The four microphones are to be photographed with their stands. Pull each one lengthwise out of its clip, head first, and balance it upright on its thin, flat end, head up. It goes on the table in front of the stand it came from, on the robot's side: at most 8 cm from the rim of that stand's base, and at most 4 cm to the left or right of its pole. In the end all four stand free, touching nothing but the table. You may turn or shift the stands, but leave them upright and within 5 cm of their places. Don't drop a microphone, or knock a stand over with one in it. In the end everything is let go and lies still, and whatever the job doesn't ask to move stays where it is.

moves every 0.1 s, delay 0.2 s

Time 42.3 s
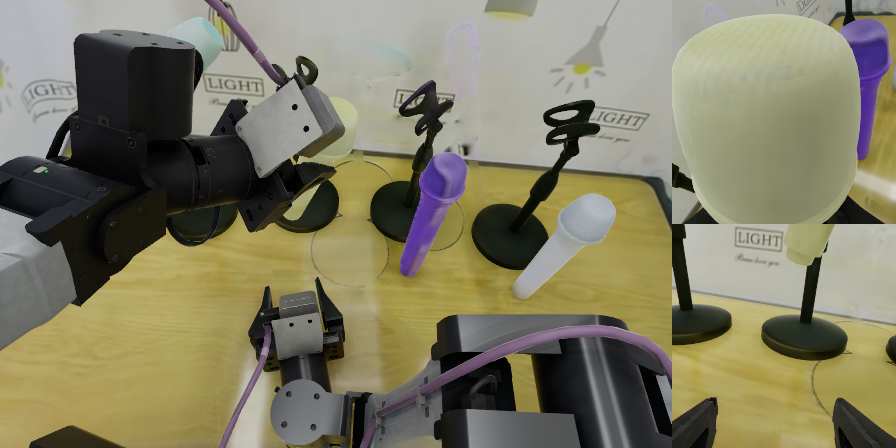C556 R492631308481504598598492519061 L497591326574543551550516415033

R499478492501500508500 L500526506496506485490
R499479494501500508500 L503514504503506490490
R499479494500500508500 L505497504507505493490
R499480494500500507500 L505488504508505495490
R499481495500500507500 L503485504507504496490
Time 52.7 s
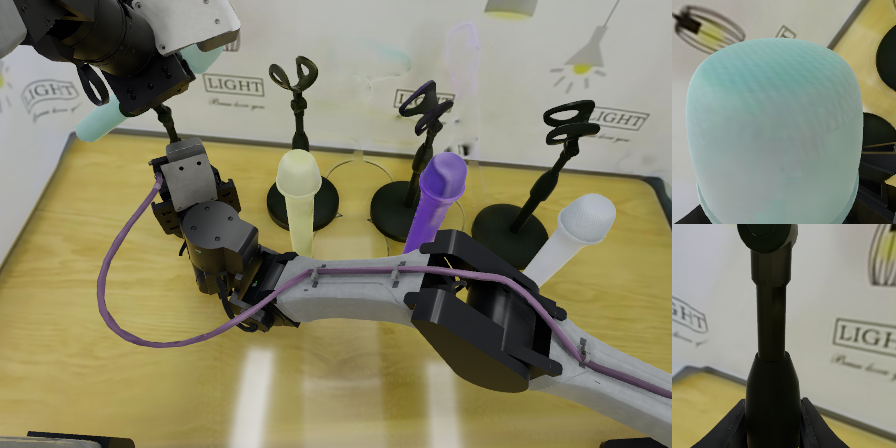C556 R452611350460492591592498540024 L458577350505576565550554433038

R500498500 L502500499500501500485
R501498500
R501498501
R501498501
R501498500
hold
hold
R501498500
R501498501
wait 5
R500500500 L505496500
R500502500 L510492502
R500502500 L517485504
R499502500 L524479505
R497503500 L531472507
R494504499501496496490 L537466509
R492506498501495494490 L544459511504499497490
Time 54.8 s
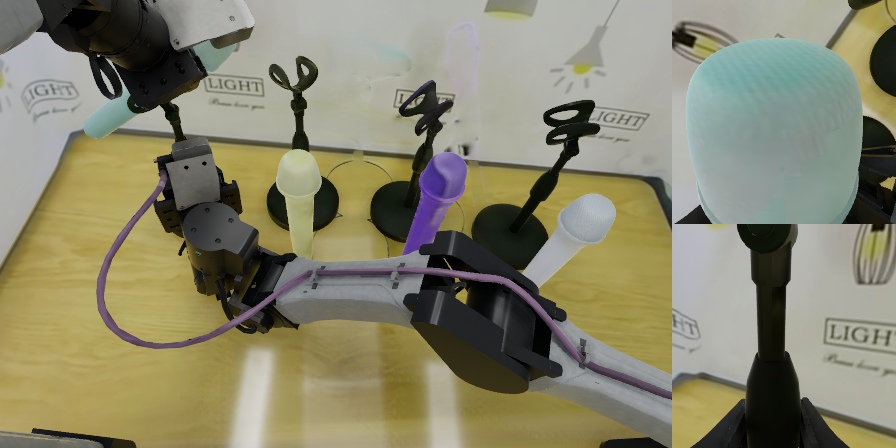C556 R454610351465490593593505535024 L462576350504578562548553430038

R495503499501497496490 L541462511502497498490
R498502500 L535469512500494500490
L534472512499493501490
R500501500500499501539 L532474511499493501490
R500501500500499501539 L528474510500493501490
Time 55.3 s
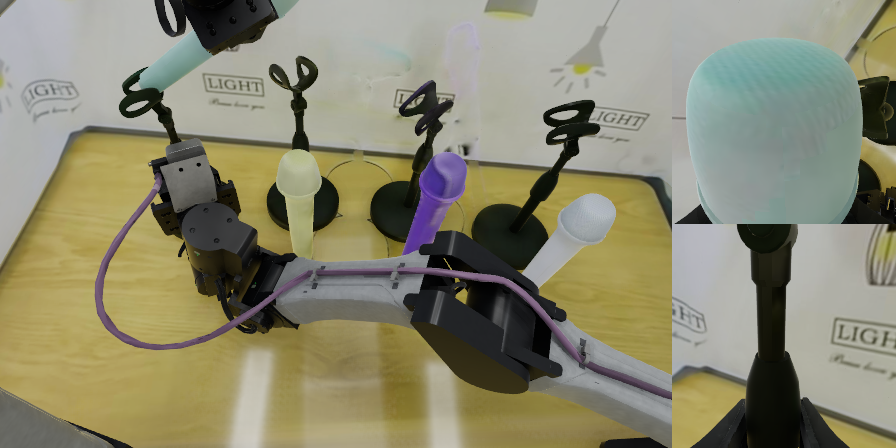C556 R452611350461492592592498539029 L486559355511575565546554430038

R504503491500500501526 L520481505499493497490
R510504482 L515488502499494493490
R516506467 L504496497499496486490
R520494456 L499499496500498480490
R521472438500502507500 L489503490502500474490
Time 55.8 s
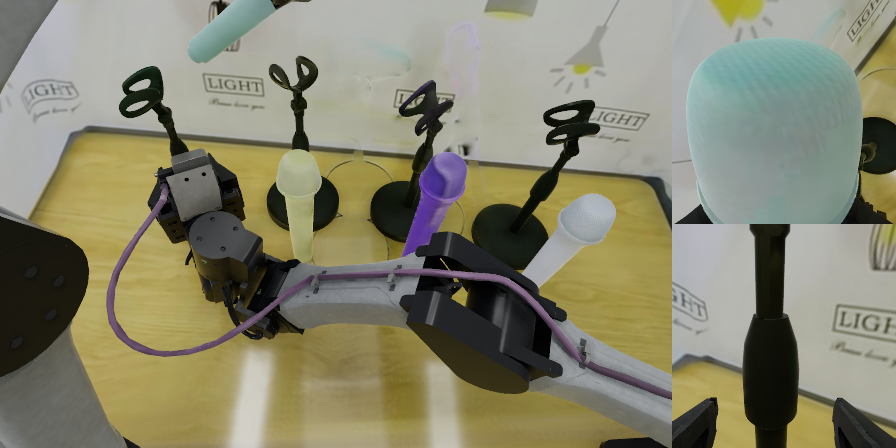C556 R455621348459496591591493540061 L495554356514575564551550430038

R523457427501502510500 L478497488506500469490
R530456423499503511500 L469496483509500466490
R536463424498503510500 L467497481512502465490
R539474434496504508500 L465505480513503466490
R539479443496504507500 L464511479514503467490
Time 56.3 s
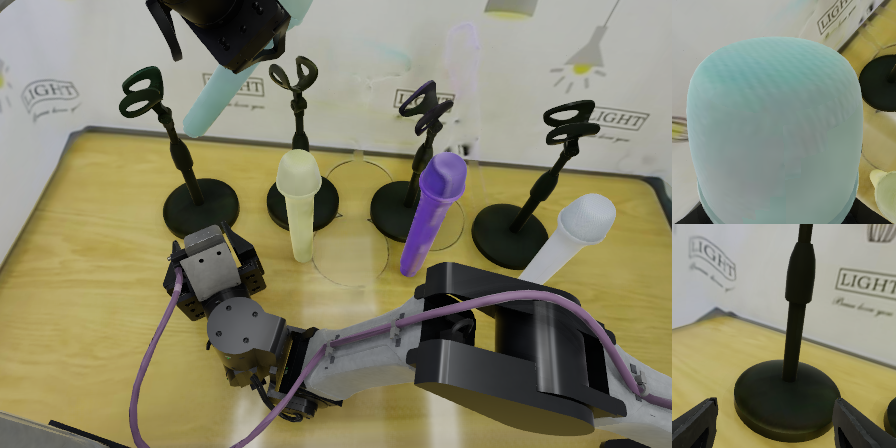C556 R463622318455500589589492545061 L481566344535572560566527429038

R533481459496505507500 L466516478516504469490
R528480471497505506500 L467518476518505470490
R520480485498505506500 L470522474519506473490
R515480494498505506500 L471525473520506477490
R511481499499505506500 L478527477520506482490
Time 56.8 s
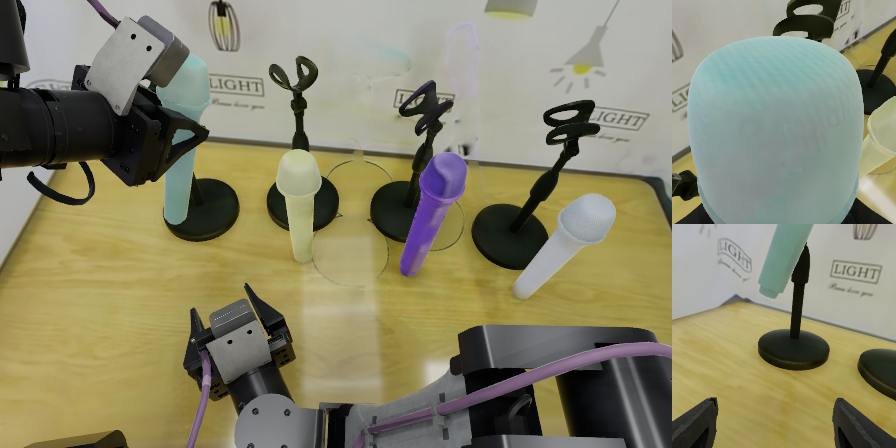C556 R472621300454504589588494546061 L462586330554551567577502436038

R509482500499504505500 L483528482519506487490
R509483500500504504500 L492519492518506494490
R509483500500504503500 L496513501515506499490
R507485500500503503500 L499500506513505502490
R504489500500502503500 L498493507511504503490
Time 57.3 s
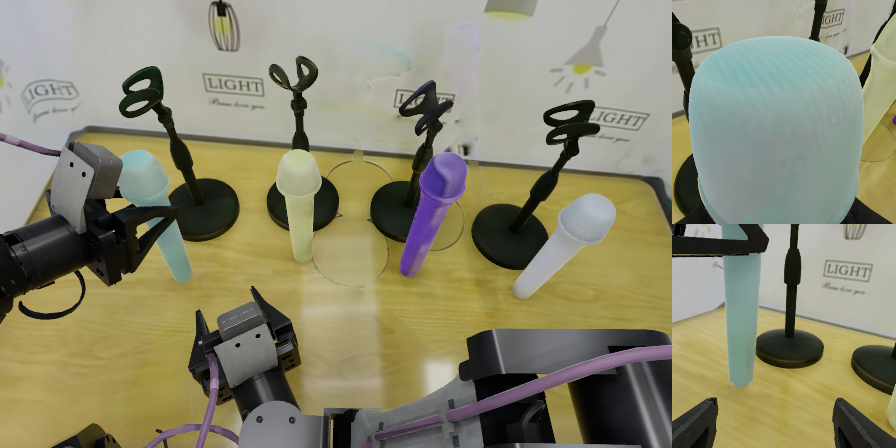C556 R474619300456503590590496544061 L455603321562532571577493436038

R502496499 L497491505508502502490
R501503499 L497493504506502501490
R500504499 L498495503504501500490
R499503499 L498496502
R499503499 L498497502
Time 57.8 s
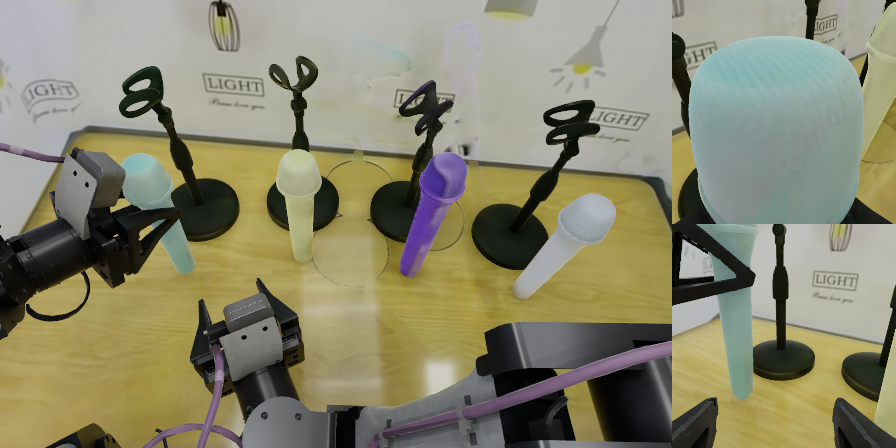C556 R475615301459502591591499541061 L455602323564527572575500434038

R499503499 L498499501
R499503499
R499503499
R499503499
R499503500
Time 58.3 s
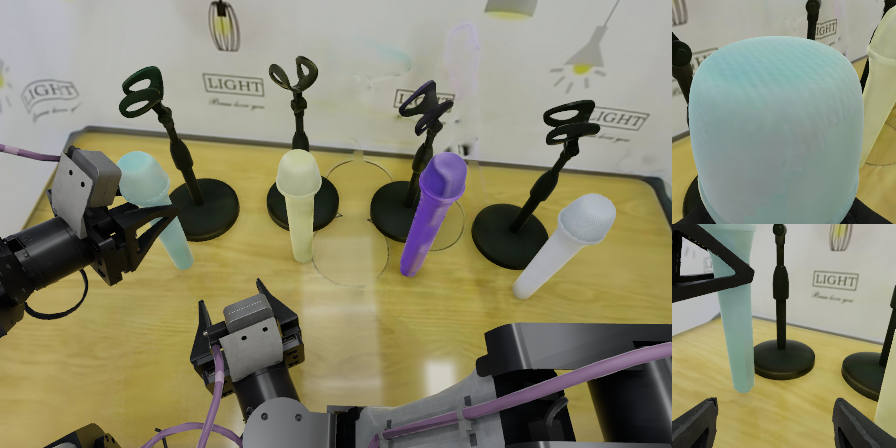C556 R475615300458502591591500542061 L455602323564526572575500433038

R499503500
R499503500
R500503500
R500503500
R500503500
R500503500
R500502500
R500502500
R500502500
R500502500
R500502500
R500502500
R500502500
R500502500 L500502500
R500502500 L500505500
L500508500
L500509499
L500511499
L501511498
L501509498
L501506498
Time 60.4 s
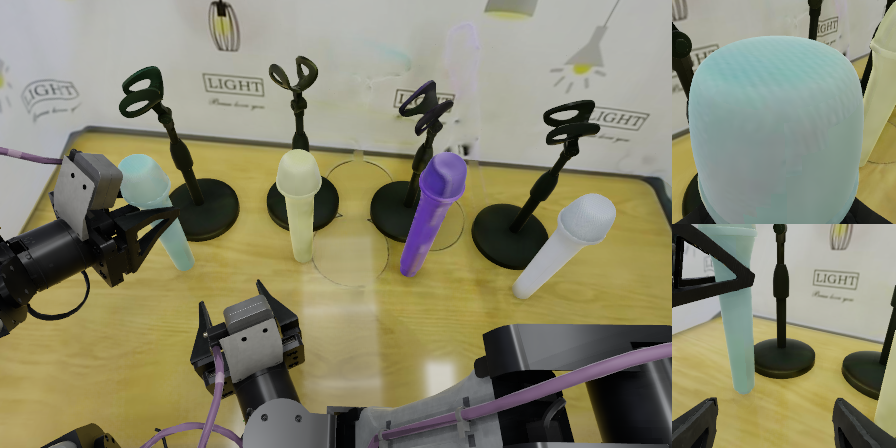C556 R475616300458502591591499542061 L454604323564526572575500434038

L501504499
L501504499
L501505498
L501505498
L501504498
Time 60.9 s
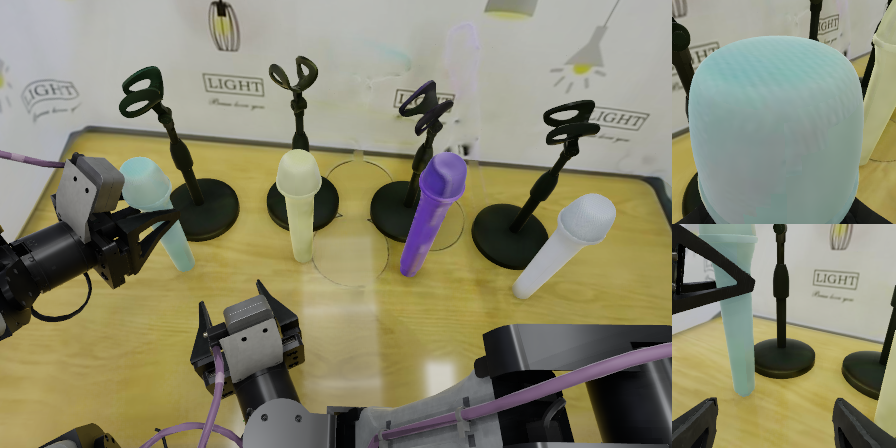C556 R475616300458502591591499542061 L454605323564526572575501434038

L501502499
hold
hold
hold
L500500500500500500522
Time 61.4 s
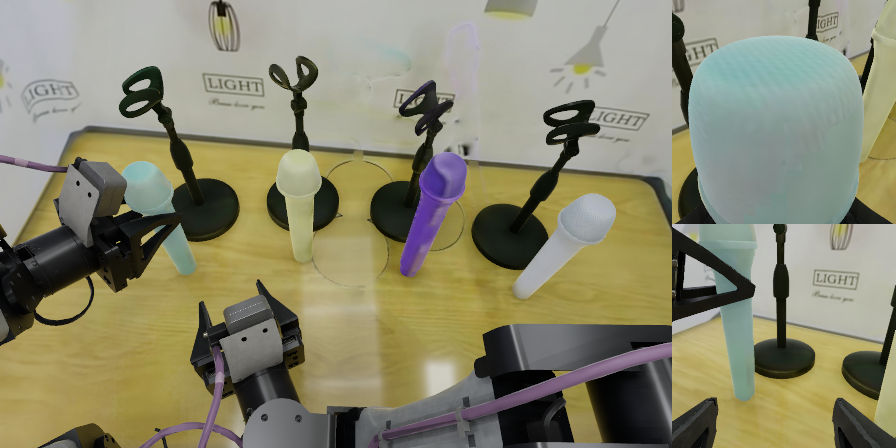C556 R475616300458502591591499542061 L455606323564526572575500434038

L500500500500500500522
L500500500500500500517
hold
hold
hold
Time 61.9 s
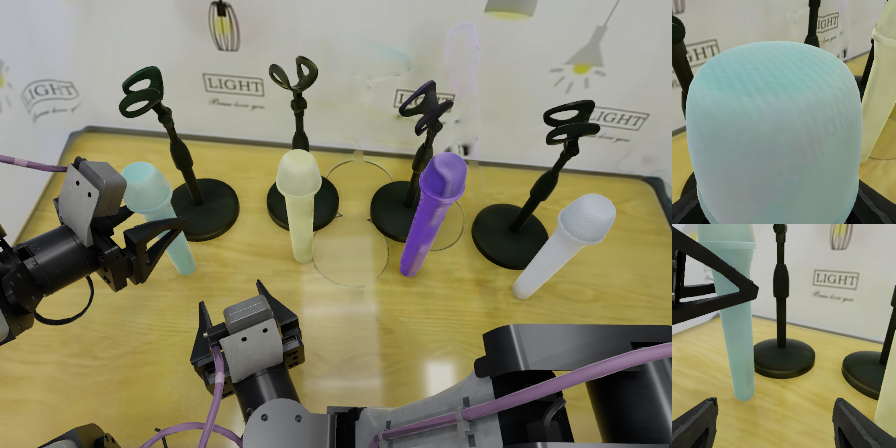C556 R475616300458502591591499542061 L455606323564526572575501434058

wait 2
L496499494499500500516
L491497489499500500516
L485494482500501500509
L482488479
L485487478501503500500
L492490477500504499500
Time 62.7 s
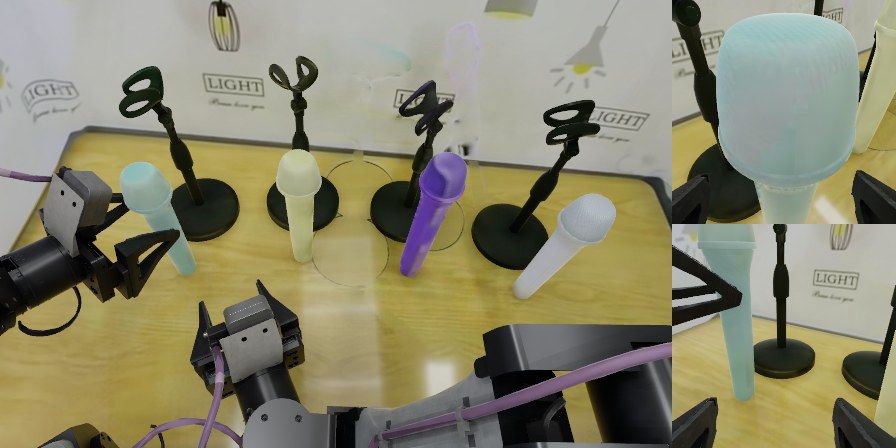C556 R475616300458502591591499542061 L449605319561527574577501436074

L502496481498505497500
L507497487498504497500
L509496492499504497500
L506495496500502497500
L503494498
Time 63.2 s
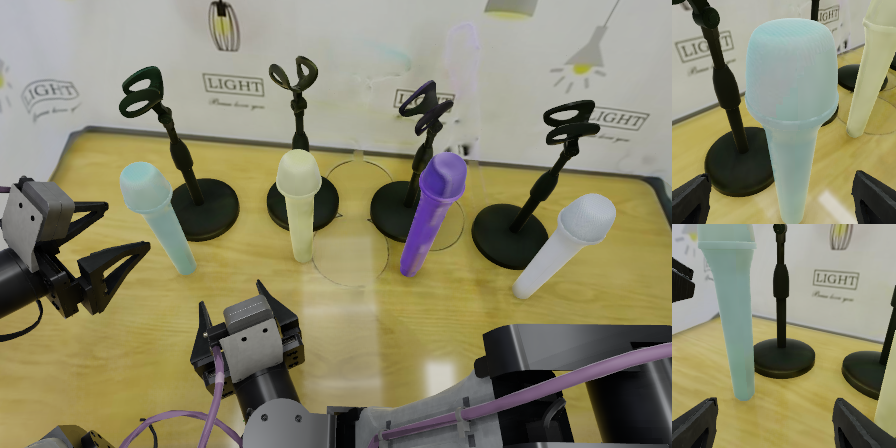C556 R475616300458502591591499542061 L446604314563528572575502434074

L502494500
L501495500
L500496501
L500497501
hold
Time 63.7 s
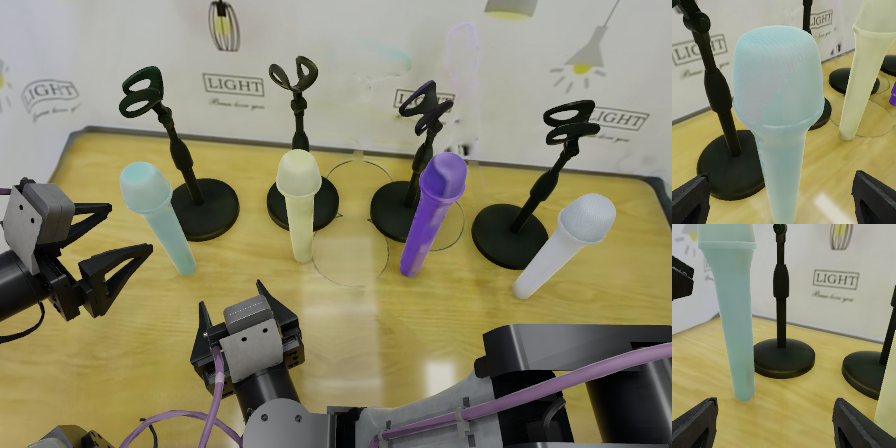C556 R475616300458502591591499542061 L447603314564526572574501433074

hold
hold
hold
hold
hold
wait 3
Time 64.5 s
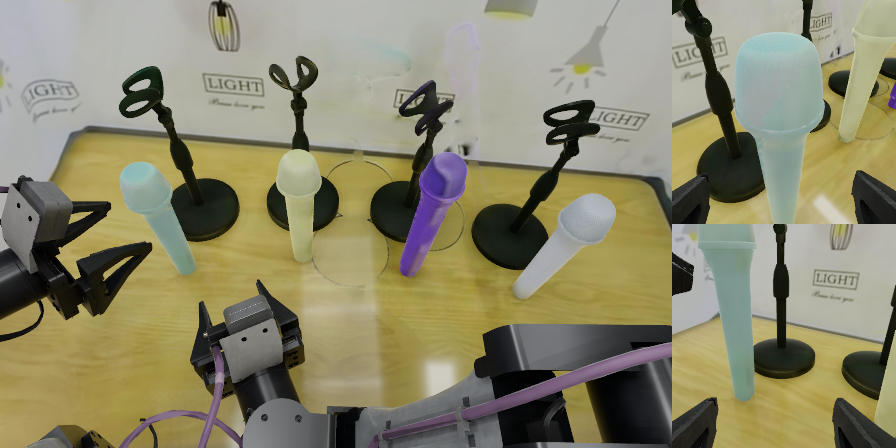C556 R475616300458502591591499542061 L447602314565526572574500433074

hold
hold
hold
hold
hold
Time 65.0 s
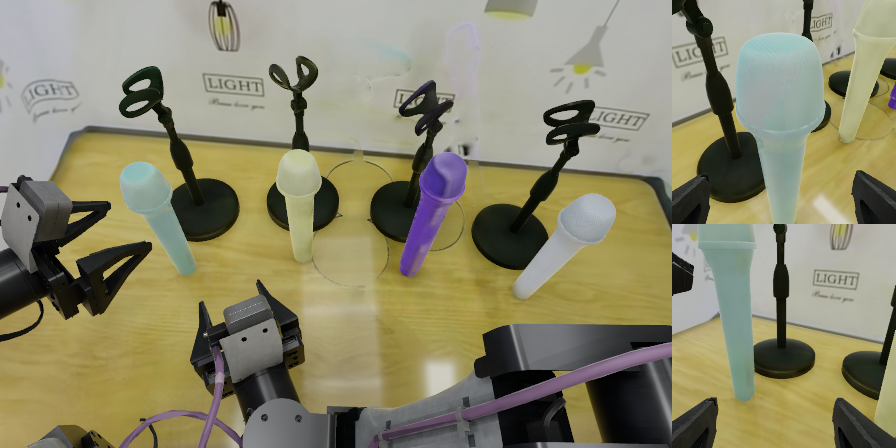C556 R475616300458502591591499542061 L446602314564526572574500433074

done
